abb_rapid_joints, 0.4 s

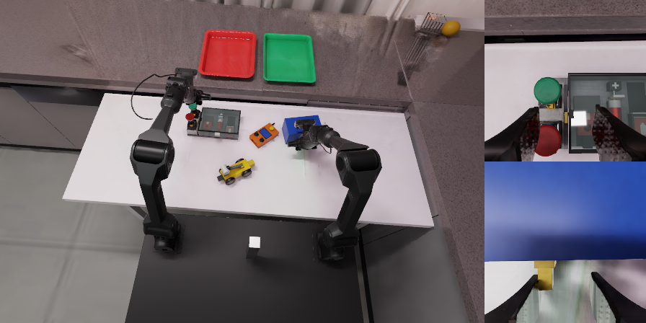R joints 10 114 -65 1 25 -1, 414 -214 27, 34 8 -94, 19 -98 -1, 39. L joints -6 110 -95 0 47 -3, 494 248 197, 53 -1 -85, -4 -100 -1, 43. Camera -179 37 995, 46 0 -89, 5 -100 2
T_ROB_R: MoveAbsJ [9.5,114.1,-64.9,0.9,24.9,-0.5], vmax, fine, tool0;
T_ROB_R: g_MoveTo 39.0;
T_ROB_L: MoveAbsJ [-5.6,109.7,-95.4,0.0,47.0,-3.2], vmax, fine, tool0;
T_ROB_L: g_MoveTo 42.7;

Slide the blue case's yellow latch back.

T_ROB_R: MoveAbsJ [7.7,114.6,-65.5,1.7,25.4,-2.8], vmax, fine, tool0;
T_ROB_R: g_MoveTo 39.7;
T_ROB_L: g_MoveTo 43.8;
